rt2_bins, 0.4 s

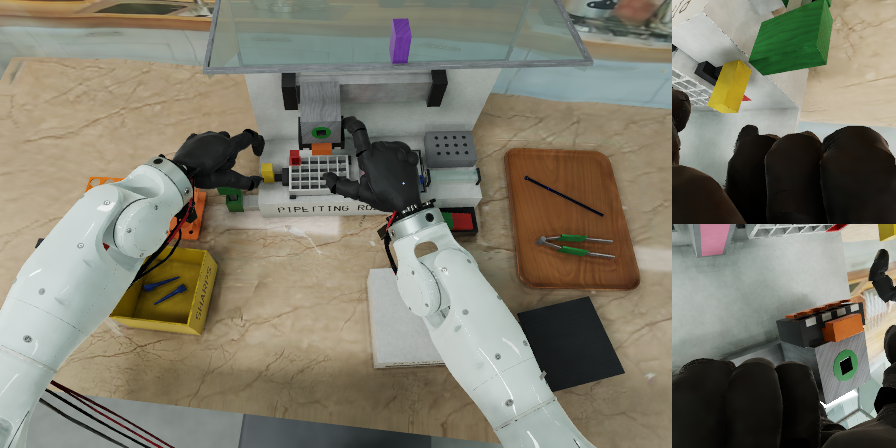R 554 27 176, 38 83 -40, -87 18 -46, 65, tips -50 -98 188, -31 -187 208, -24 -119 108, -11 -113 98, 0 -120 88. L 553 181 114, 9 -63 -77, 99 13 1, 41, tips -51 126 202, -39 172 197, -32 128 106, -16 126 95, -5 130 83. Camera 164 13 777, 41 3 -91, 9 -100 1

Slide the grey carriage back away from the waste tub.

0 128 128 128 128 128 128 81 128 128 128 128 128 128 128 128 128 128 128 128 128 128 128 128 128 128 128 128 128 132 128 128 128 128 128 128 128 128 128 128 128 128 128 128 128
